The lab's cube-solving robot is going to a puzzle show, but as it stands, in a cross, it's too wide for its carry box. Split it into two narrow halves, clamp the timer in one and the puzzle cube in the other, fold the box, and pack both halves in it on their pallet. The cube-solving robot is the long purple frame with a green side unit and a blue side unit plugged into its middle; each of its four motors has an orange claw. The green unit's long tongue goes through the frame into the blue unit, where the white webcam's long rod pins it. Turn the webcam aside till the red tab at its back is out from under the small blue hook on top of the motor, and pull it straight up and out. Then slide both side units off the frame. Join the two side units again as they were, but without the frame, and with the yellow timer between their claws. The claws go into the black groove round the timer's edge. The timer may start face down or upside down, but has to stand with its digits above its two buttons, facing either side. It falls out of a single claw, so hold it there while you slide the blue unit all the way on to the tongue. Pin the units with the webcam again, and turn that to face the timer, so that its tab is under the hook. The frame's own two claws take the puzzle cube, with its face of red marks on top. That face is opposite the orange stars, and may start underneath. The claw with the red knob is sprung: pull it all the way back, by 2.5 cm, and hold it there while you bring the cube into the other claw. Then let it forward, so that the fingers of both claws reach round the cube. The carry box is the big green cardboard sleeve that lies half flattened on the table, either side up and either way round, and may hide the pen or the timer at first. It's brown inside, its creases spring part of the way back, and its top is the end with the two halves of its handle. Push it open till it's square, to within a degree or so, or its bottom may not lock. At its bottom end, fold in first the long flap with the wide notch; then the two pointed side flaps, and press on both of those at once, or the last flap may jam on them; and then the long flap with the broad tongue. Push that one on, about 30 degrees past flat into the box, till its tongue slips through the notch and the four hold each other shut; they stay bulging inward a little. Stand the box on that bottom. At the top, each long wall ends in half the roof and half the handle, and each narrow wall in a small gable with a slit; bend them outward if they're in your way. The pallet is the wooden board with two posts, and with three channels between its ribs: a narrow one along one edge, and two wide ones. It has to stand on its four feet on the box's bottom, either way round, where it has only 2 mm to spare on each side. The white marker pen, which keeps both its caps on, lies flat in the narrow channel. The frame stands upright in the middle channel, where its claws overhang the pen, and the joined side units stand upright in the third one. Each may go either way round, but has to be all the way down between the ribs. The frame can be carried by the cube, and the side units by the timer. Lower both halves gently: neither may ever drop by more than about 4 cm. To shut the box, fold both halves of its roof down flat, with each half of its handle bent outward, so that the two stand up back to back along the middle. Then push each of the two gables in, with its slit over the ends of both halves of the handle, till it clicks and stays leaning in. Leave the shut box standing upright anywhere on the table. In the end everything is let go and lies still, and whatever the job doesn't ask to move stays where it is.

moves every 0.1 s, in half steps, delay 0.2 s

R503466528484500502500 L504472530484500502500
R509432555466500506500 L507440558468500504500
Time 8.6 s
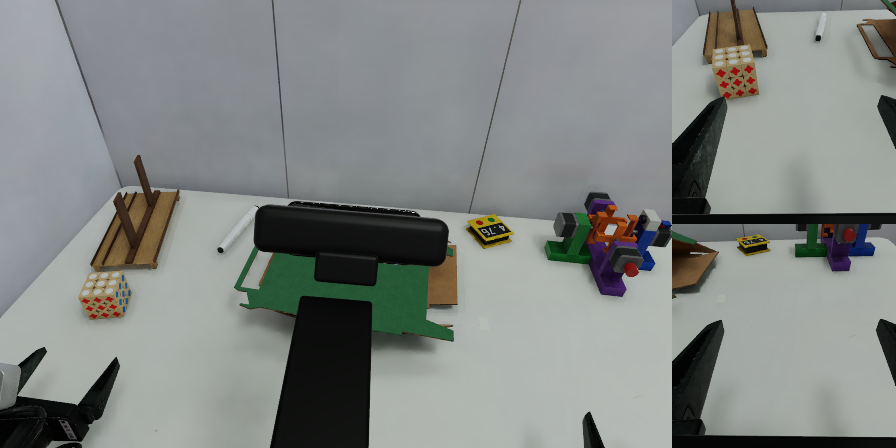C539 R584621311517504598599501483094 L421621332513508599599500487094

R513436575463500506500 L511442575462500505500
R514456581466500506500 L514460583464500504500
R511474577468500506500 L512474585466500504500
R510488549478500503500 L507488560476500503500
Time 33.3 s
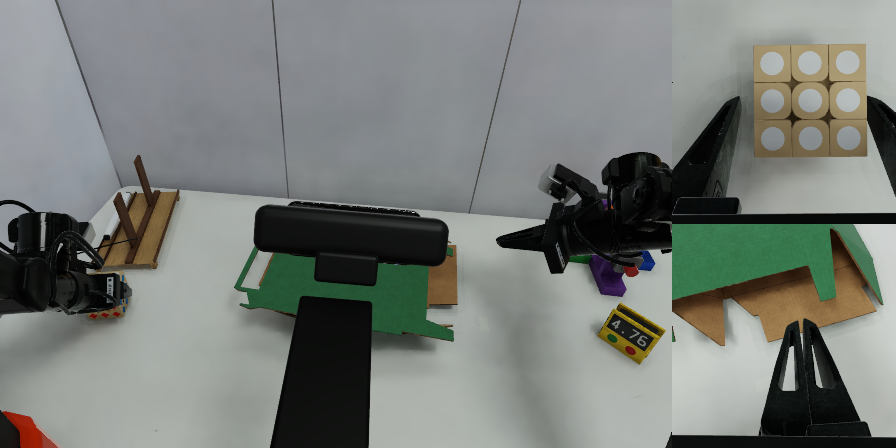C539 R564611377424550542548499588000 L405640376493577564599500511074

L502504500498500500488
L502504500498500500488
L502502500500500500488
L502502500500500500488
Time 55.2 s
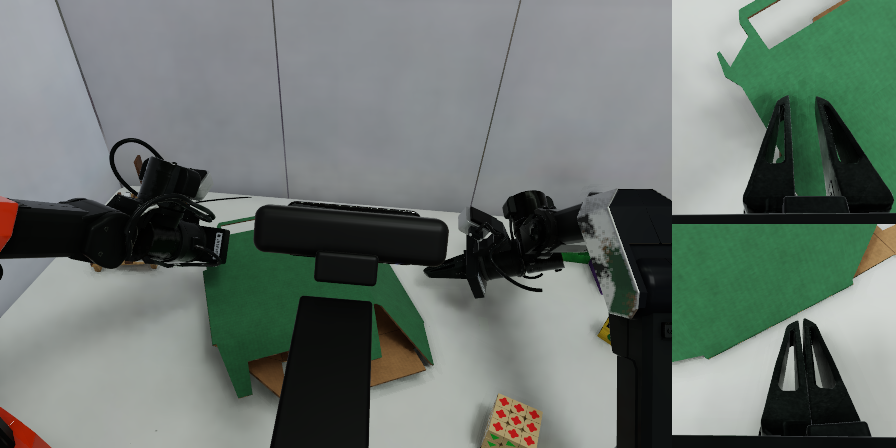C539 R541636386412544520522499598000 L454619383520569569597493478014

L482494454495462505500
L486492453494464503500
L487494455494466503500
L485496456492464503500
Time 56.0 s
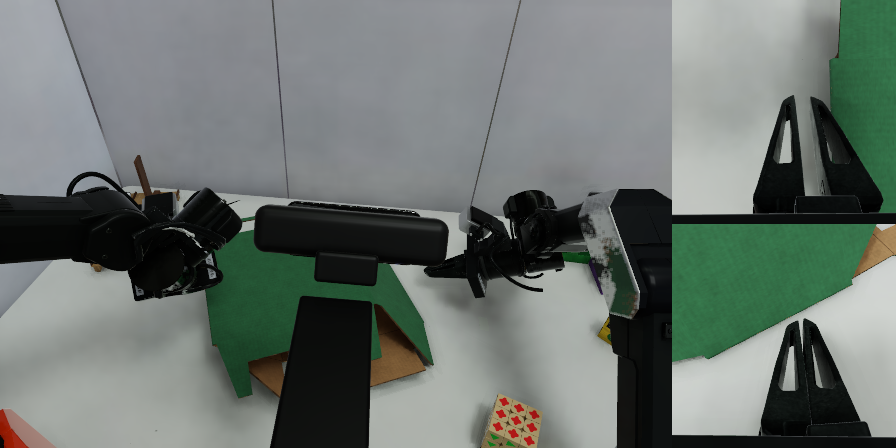C539 R541636386412544520522499598000 L446619365480576562594498533004

L499514492497494504500
L500518498
L500520498
L498520498
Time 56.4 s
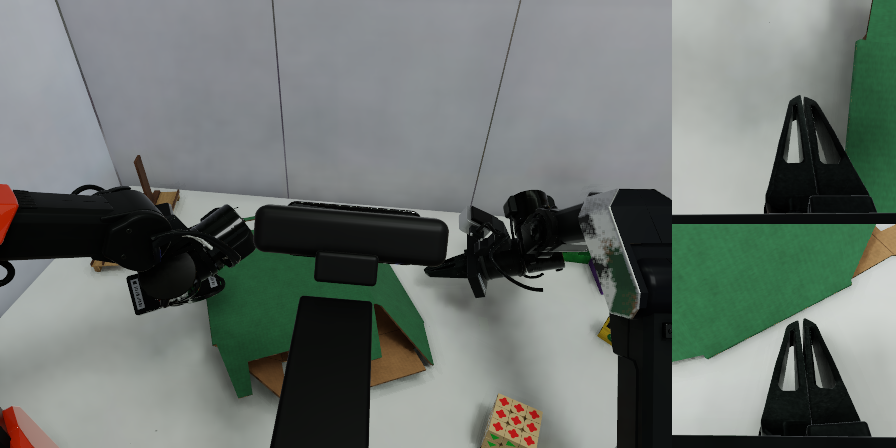C539 R541635386412544520522499598000 L445621362473577558591501542000

L500518498
L500516498
L498516498500498500500
L498512498
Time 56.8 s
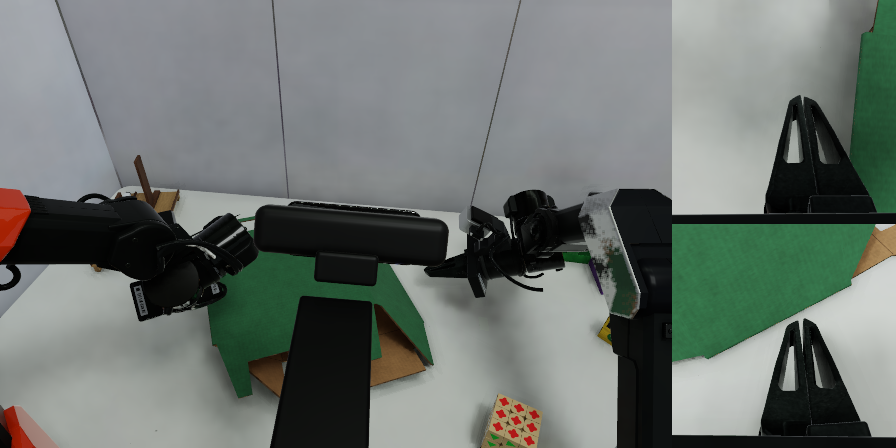C539 R541635386412544520522499598000 L445625362473577558591501542000

L498506498
hold
hold
hold
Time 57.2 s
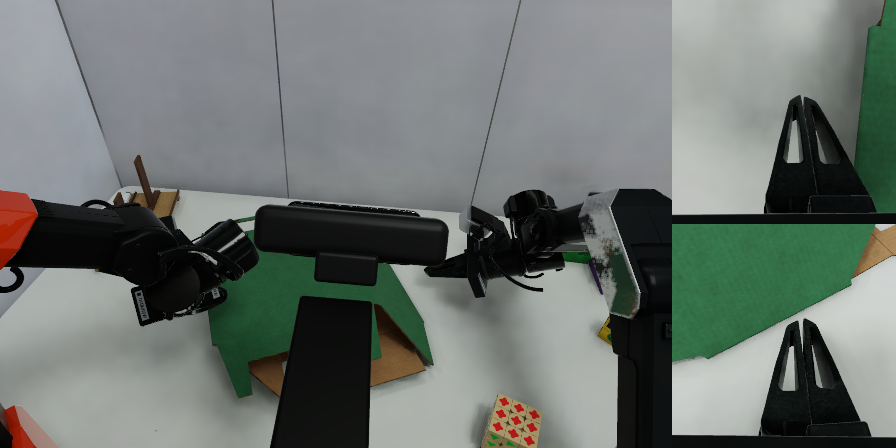C539 R541635386412544520522499598000 L444626361472577558591501542000

R486512502 L508516501
R472524503 L514532500500498500500
R462536499498498500500 L518544500500496500500
R457540495496496500500 L518544498
R462544499494496499500 L516528500
R462546499494496499500 L512512503
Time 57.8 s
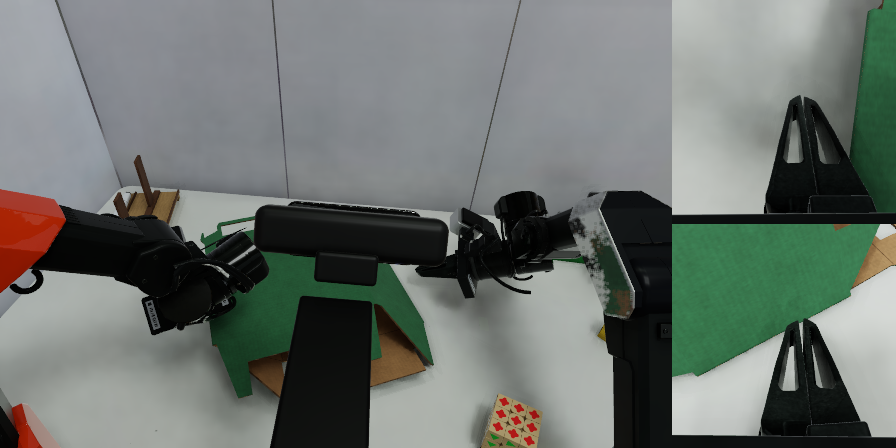C539 R537637387412543521523497597000 L447631362472577558590499545000

R473532497 L513502505
R485518496 L513500505
R494510497 L519488506
R494508497 L523478507
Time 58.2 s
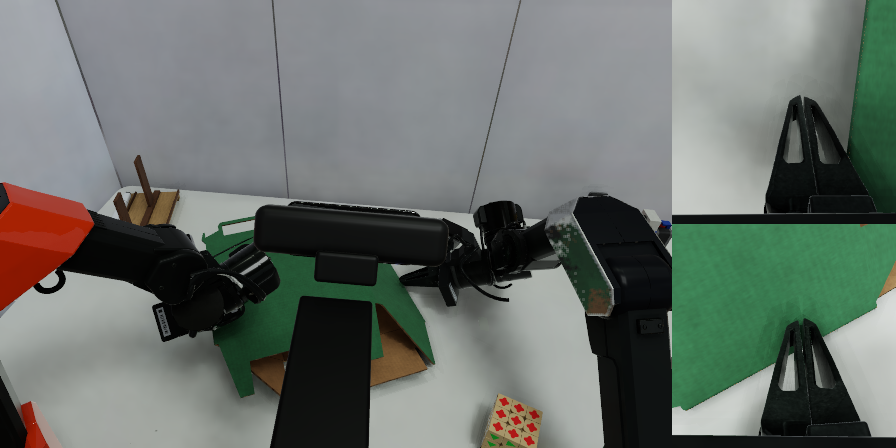C539 R531643387412543519521499598000 L449634362471577557590500545000

R494508497 L529472511
R493508495 L532472512
R491508493 L534474512
R491508493 L538476514
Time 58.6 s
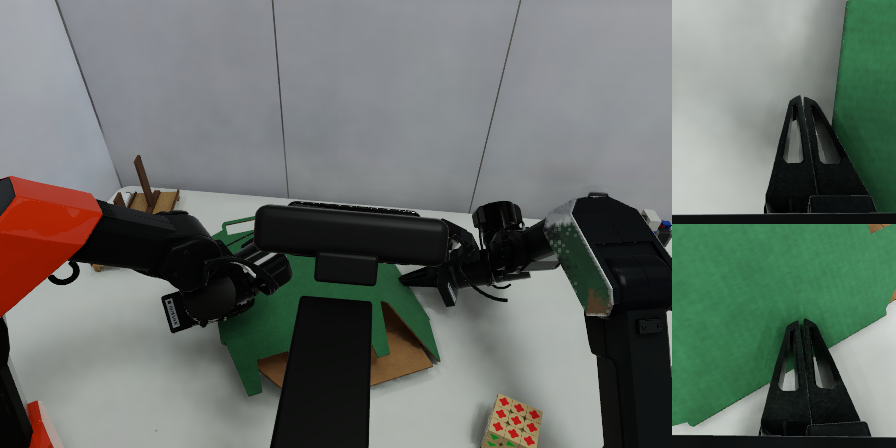C539 R531643388412543519521499598000 L453630363470577557589501545000

R491508491 L540478513
R489510491 L544480515
R489512489 L546482515
R489514489 L548486516
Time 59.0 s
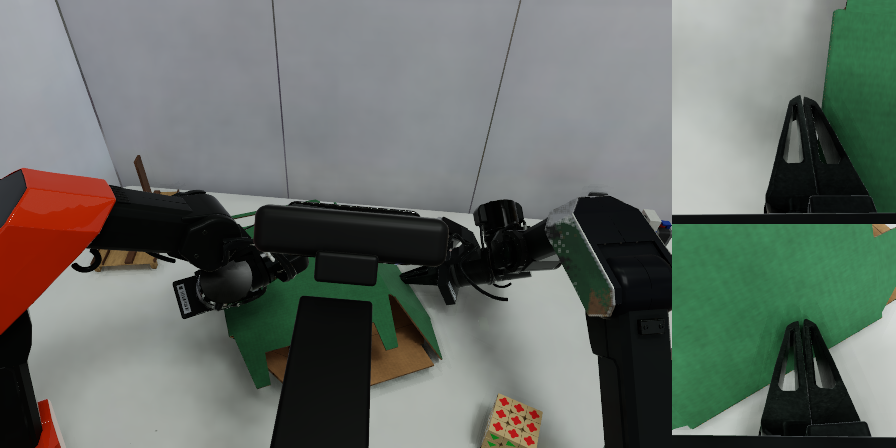C539 R531642388412543521522498598000 L457626364469576557589503545000

R488514487 L548490514
R488516487496496500500 L546496513
R486516486494496499500 L540500511
R488522485494496499500 L535506510
